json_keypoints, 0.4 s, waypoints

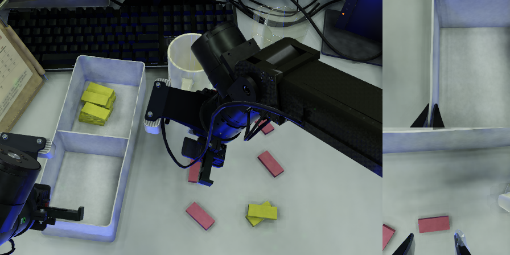R 337 -37 92, 14 36 -92, 98 -20 7, 33. L 260 189 60, 56 -8 -83, -14 -99 0, 2. Camera -5 -5 711, 51 -4 -86, -1 -100 4
{"right": {"points": [320.3, -79.6, 202.9, 311.2, -31.5, 90.0, 363.5, -42.1, 94.0]}, "left": {"points": [193.3, 198.1, 158.8, 258.8, 177.7, 59.8, 261.9, 199.6, 59.7]}}

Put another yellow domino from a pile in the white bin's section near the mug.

{"right": {"points": [264.6, -170.9, 166.2, 241.0, -136.4, 50.5, 295.3, -142.0, 50.6]}, "left": {"points": [193.2, 198.2, 158.8, 258.8, 178.7, 59.7, 261.6, 198.8, 59.6]}}
